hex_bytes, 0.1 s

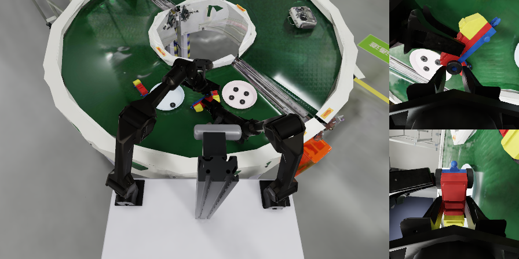R 54 830 572, -70 20 69, 28 96 0, 31. L 67 793 603, 36 90 24, -90 26 36, 27. Camera 936, 1 88 47, 100 -1 0

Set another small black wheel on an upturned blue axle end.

8027FC7FE800800800D30800800800800800800CEF
